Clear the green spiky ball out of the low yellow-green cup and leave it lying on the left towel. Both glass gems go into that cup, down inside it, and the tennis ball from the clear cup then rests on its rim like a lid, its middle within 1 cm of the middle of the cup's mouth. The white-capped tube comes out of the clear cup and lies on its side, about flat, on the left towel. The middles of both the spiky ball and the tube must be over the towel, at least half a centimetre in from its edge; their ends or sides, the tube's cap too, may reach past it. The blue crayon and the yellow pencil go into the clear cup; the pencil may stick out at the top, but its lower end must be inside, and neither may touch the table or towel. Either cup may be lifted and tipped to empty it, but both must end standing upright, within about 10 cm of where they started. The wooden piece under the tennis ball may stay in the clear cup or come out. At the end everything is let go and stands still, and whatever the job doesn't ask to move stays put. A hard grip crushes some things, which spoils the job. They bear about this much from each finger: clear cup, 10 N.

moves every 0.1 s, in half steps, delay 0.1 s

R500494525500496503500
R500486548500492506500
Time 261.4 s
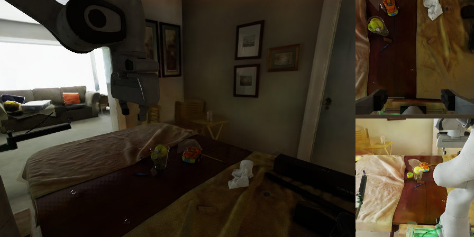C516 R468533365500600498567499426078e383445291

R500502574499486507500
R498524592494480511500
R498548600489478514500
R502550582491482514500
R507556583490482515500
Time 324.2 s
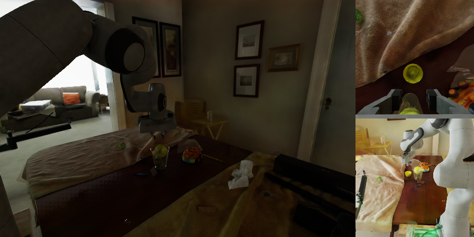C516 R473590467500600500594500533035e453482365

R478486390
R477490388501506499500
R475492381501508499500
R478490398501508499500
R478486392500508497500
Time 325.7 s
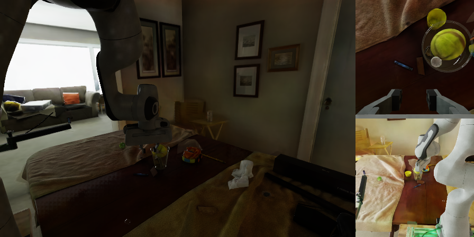C516 R468589423499600499596502528035e447458343

R479492397501506496500
R478496392501506496500
R478500390
R478506381
R481504398500504497500
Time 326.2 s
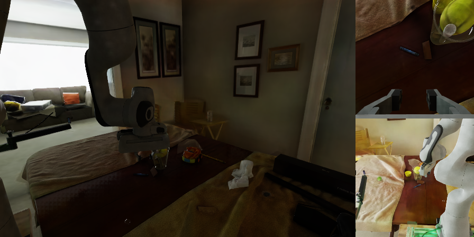C516 R465591407498600500597502525035e443453337

R484510395
R485514394501504496500
R482520385500504494500
R484516401500502494500
R481518401500504494500
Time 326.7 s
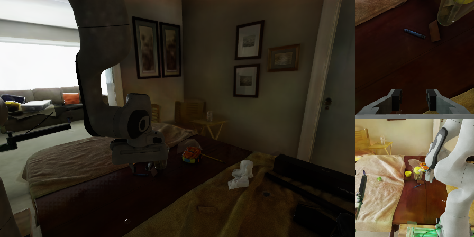C516 R464596392497600500597503523035e442452334

R478518401500504494500
R475520395501506493500
R474514414501506496500
R471516414501506496500
R469516421503506497500
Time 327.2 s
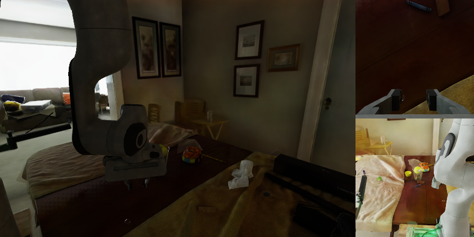C516 R463601377499600499597501522035e444452334

R468518422503506497500
R465520430503506500500
R464518449503506503500
R466524466503506506500e510520535
R466528477503504506500e511528548
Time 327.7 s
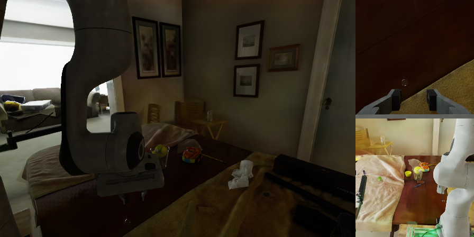C516 R463604365502600499598498521035e443453338

R469528483503504506500
R476530487503504506500
R480530491503504506500e487540589
R480528494503504506500e480542593
R479528493
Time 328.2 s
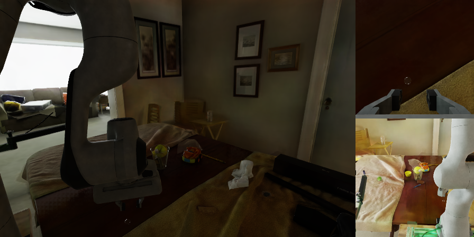C516 R461608363502600500598498520035e443458347

R479528493
R479522493e490526547
R480514491501504504500e498514521
R484504493503504506500
R480498491506504506500
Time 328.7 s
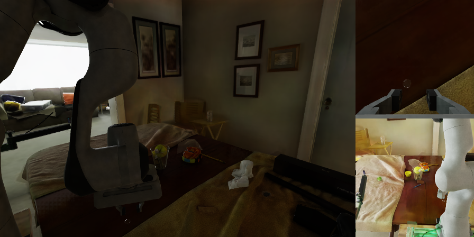C516 R462612364503600498598497522035e440463357

R475496489504506507500e501498496
R475494489503506506500
R473494490504506507500
R473494490504506507500
R473494490504506507500
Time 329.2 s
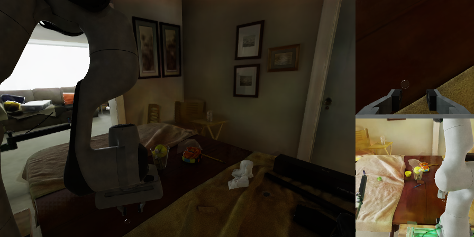C516 R462612364503600499598498521035e441463357

R473494490504506507500
R473494490504506507500
R475494489503506506500
R482494490501504504500
R490496493
R494496497
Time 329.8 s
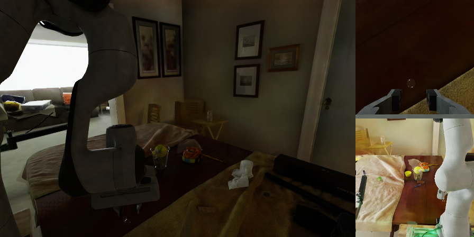C516 R459612362500600499598500519035e441463357

R497496500
R497496500
R496496499
R496496499
R496496499
R496496499
R497496500
R497496500
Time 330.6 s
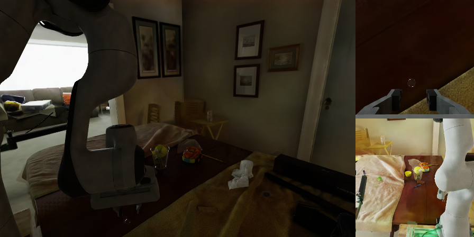C516 R459612362500600500598500519035e441463356

R499496501
R499496501
R499496501
R499496501
R499496501
R499496501
R499496501
R499496501
R499496501
R500496503
R500496503
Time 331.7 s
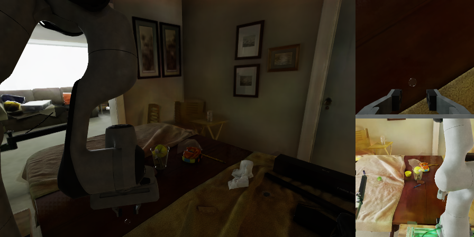C516 R459612362500600500598500519035e441463356

R500496503
R500496503
R501496504
R501496504
R501496504
R501496504
R501496504
R501496504
R501496504
R501496504
R501496504
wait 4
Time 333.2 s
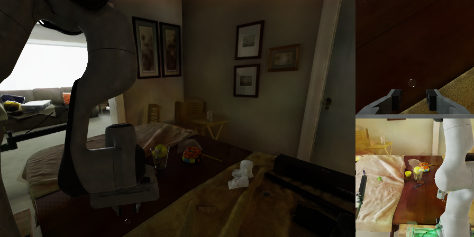C516 R459611363500600500598500519035e441462356

hold
hold
hold
hold
hold
hold
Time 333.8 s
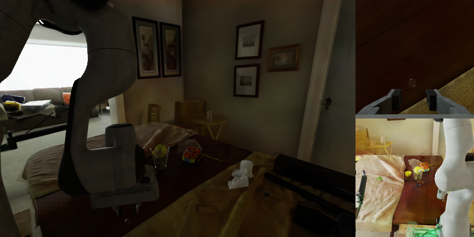C516 R459611362500600500598500519035e440462356

hold
hold
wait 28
R497516500
R496528501
R494538503
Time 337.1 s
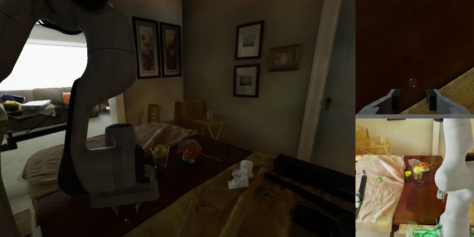C516 R459611362500600500598500519035e440463357

R496542501
R497548497
R503548494
R509546494e508554548
R513540496e511546537
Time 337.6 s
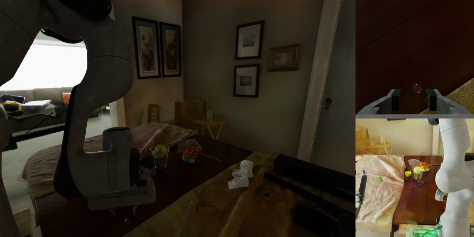C516 R456615363499600500599501517035e438467362

R513538499
R510538499
R510538499
R510536499
R511534500
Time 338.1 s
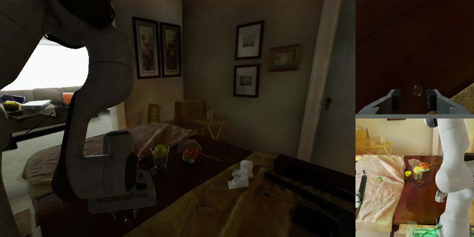C516 R456617362500600499599501517035e438469365

R513530501
R514528503
R514526506
R514526506
R514526506
R516526504
R516526504
R511526500
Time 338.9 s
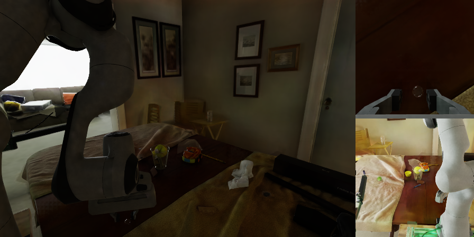C516 R457618363500600500598500518035e439470366

R507524499
R506522497
R507522499
R507520499
R507520499
R507520499
R507520499
R506520497
R506520497
R507520496
R506520497
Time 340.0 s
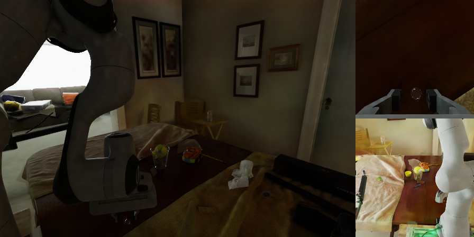C516 R457619363500600500598500518035e439471366

R506520497
R506524497
R506526497
R506526497
R506526497
R507524499
R507522499
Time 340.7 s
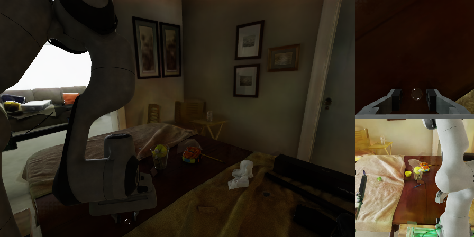C516 R457619363500600500598500518035e439472367

R507520499500496500495
R507520499500498500495
R507520499500498500494
R507520499500498500494
R506520497500498500494
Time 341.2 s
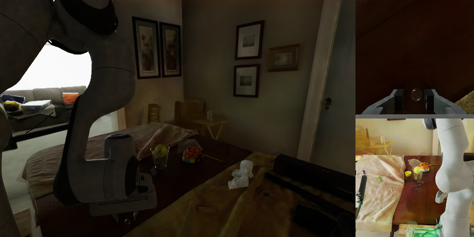C516 R457619363500600500598500518016e439472367

R507520496500498500494
R506520497500498500494
R506516497500498500494
R506518494499498499495
R506518494499498499495
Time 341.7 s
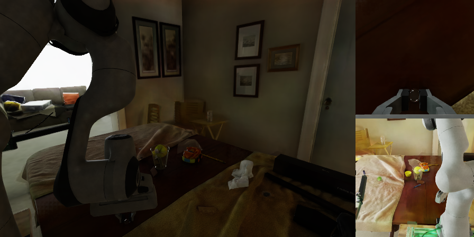C516 R457620363500600501598500518012e439473367

R506518494497498500495
R504522493496496499495
R504522493494496500500
R506522492496498499500e504518513
R506522492496498499500
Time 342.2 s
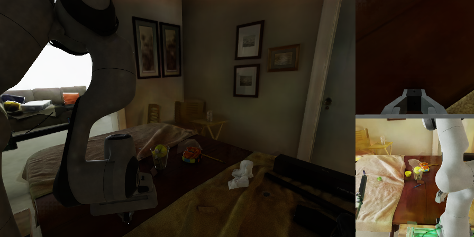C516 R457619364499600502598500518000e440472366

R506488509494498500507
R507454524494498500500
R512428564
R519404602
R535384626e522390309
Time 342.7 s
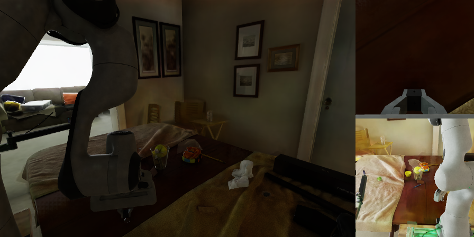C516 R455616370497600499598503519000e443465356

R538400595501500493500e504418356
R535398601500498494500e479434394
R526402606
R518408615
R513426608
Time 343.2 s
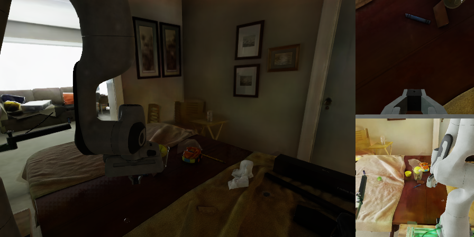C516 R461600389499600502598501518000e445454337

R514442596
R514456585
R514472557
R514482559
R514488568
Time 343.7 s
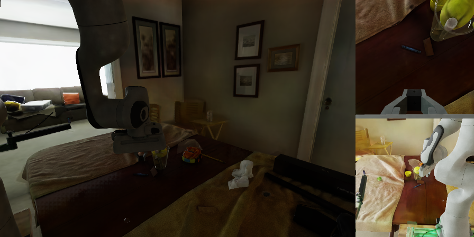C516 R463588409501600502598498518000e441452336

R512492584
R507500575
R505508582496500504500
R504516586497502506500
R508518596496502504500
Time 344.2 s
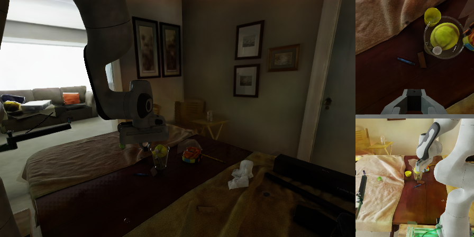C516 R465585422502600502598498520000e443454340

R508520579496502504500
R512522581496504504500
R514522585496504504500
R516520593494504503500
R514520579
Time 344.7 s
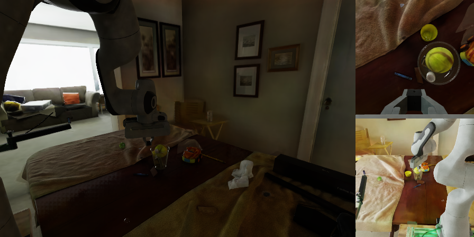C516 R466585437500600502598499520000e447460347

R514520585
R514522588
R516520596
R515520581
R515524584
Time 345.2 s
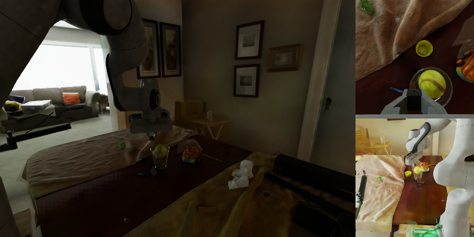C516 R468585452500600502598500520000e450468355

R516526588
R518526598
R516524582
R514546576
R515568569
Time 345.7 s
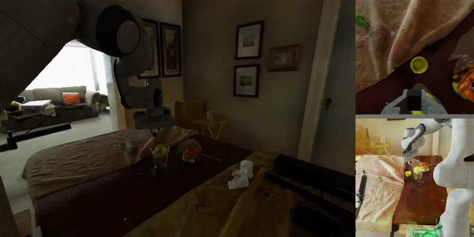C516 R469586466499600502598501520000e451478363

R515584567
R514596551
R512594535
R511586520497498494500
R513570513499498493500
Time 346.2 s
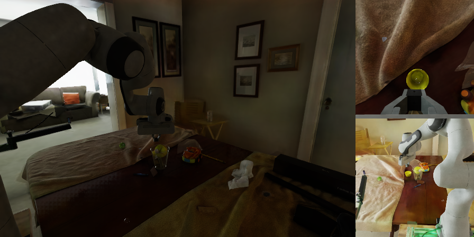C516 R470600473497600500598503518000e452489370

R511554511499498493500
R511544511499498493500
R511536511500498492500
R510534510500498492500
R510528510500498492500
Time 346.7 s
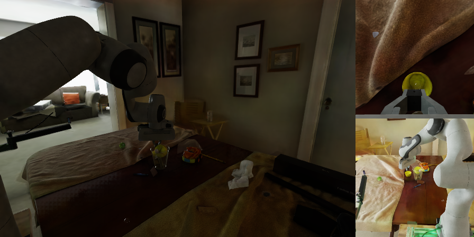C516 R470606473496600500598504518000e453495372

R508528509500498492500
R507528510500498492500
R507528510500498492500
R508530509499498493500
R508526509499498493500
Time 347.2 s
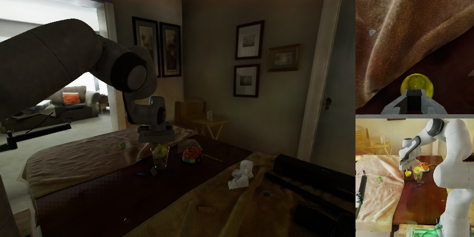C516 R470609473496600501598504518000e453496373

R508522509500498492500
R508518509499498490500
R508516509499496490500
R508514509499498490500
R508514509499498493500
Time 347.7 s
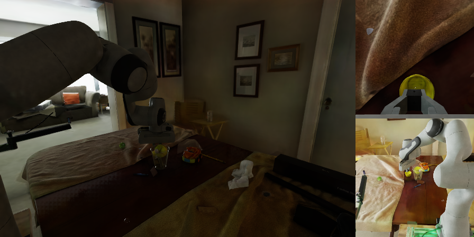C516 R470610473497600501598503518000e453497373

R508514509499498493500
R507514507499498493500
R507516507499498493500
R507516507499498493500
R507516507499498493500
R507514507499498493500
R507514507499498493500
R506514506499498493500
R506512506499500493500
R506510503499500493500
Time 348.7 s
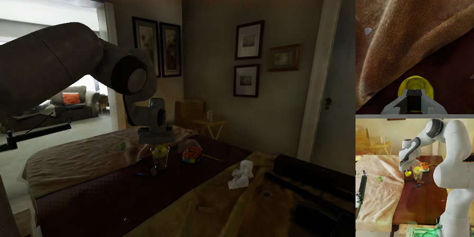C516 R470611474498600500598502519000e453498374

R506508503
R504508504
R504508504
R504508504
R506508503
R506508503
R504508504
R504506504
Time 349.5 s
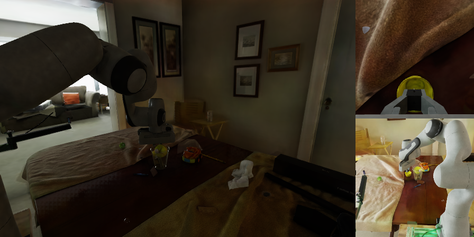C516 R471611474499600500598501519000e452498374

R504506504
R503506503
R503506503
R503506503
R503504503
R501504501
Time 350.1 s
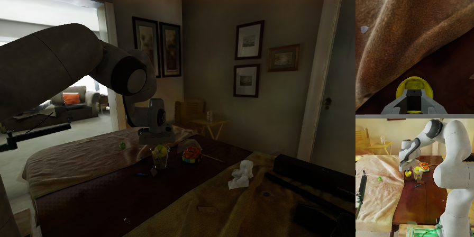C516 R471611474500600500598500519000e452499374

hold
hold
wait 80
R499468490499502501500
R497436480499504501500
R493402450494510500536
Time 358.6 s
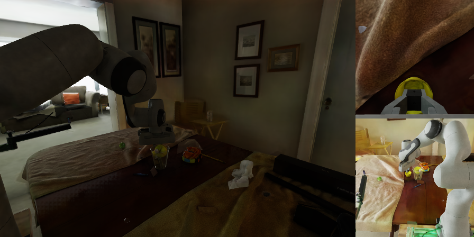C516 R471611474500600501598500519000e452496373

R491374419490518499536
R487358392484522498525
R484388404486518500500
R479390397484520501500
R475396390486522503500
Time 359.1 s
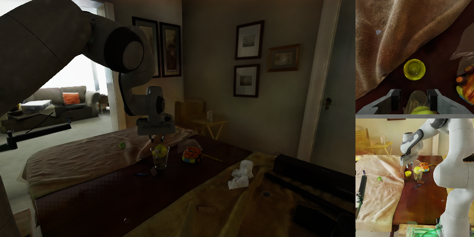C516 R471592464502600497599498510035e451481365

R471394377483526503500
R473412370483526503500
R474430365484526501500
R474450368486524503500
R473478373487524504500
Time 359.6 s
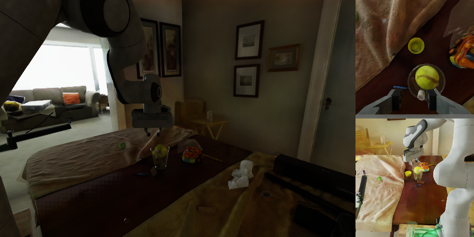C516 R469580448501600490600499499035e447466355

R474496377489524503500
R474510382491522503500
R478506415494518503500
R479508416494518503500
R482508414494520503500
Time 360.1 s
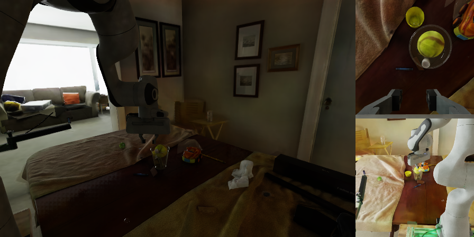C516 R466582429499599483599499489035e443458347

R484512404494520503500
R486506421496518501500
R488506416496518501500
R485506414496520501500
R484510404493522501500
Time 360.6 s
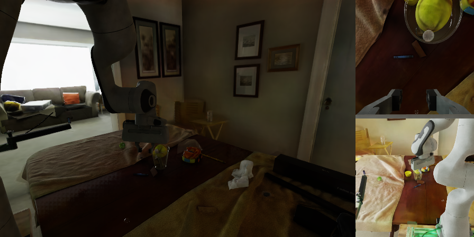C516 R464587416496598480598500482035e442455344

R488504422494518500500
R489506418494518500500
R489508415496518501500
R488512405494522500500
R489506424496518501500
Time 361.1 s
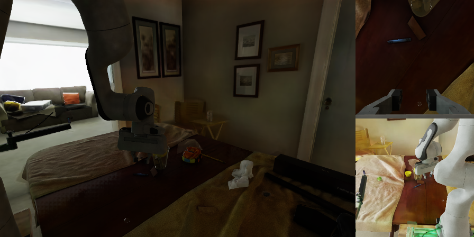C516 R462592402493597477597500475035e441453341

R489506421496518501500
R489508418494520500500
R488512405494522500500
R492506424494518500500
R492508421494518500500
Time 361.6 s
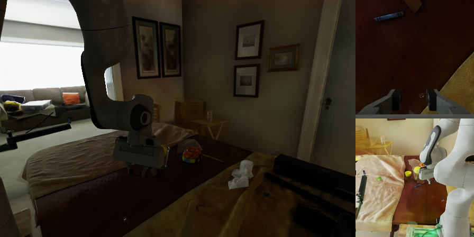C516 R459597388489596474594501467035e441453339

R492508418494518500500
R492514407493520499500
R495506424496516499500
R495510424494516497500
R498510426496514496500
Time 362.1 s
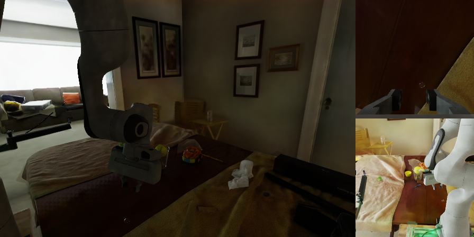C516 R457602376485595472591503459035e442452337

R499512428496514496500
R498512432494512497500
R500508446494510497500
R502512462496508496500
R503516475499506496500
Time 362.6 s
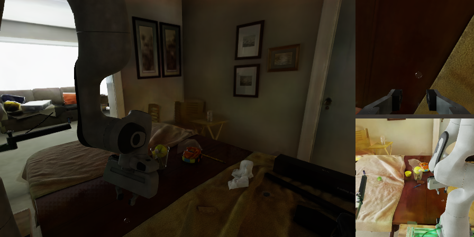C516 R456605366483594471589502455035e444453335

R503520480497506497500
R502524484499506499500
R500526486497506500500
R500528489
R499528490
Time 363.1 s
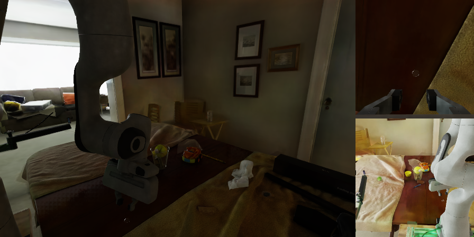C516 R456608363484594471588501453035e445454336

R501524493
R504518496
R507514499
R508510500
R508508500
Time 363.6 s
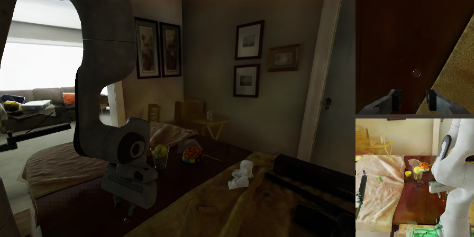C516 R455610362483594471588502453035e447455337

R508508500
R508508500
R508508500
R508508500
R510508501
R507506501
R506506503
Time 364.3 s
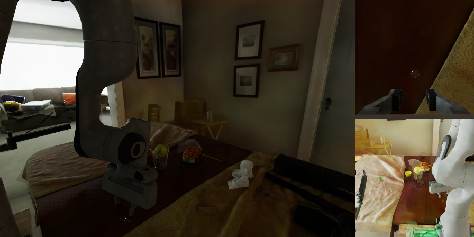C516 R456610362483594470588500452035e448456337

R503504503
hold
hold
hold
hold
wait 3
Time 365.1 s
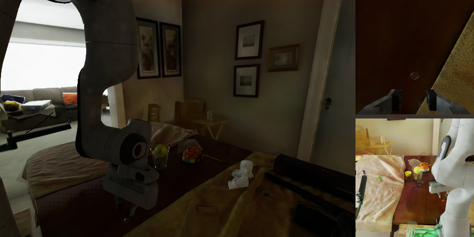C516 R456611362483594470588500452035e448456338

hold
hold
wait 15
R500514500
R500526500
R500536500
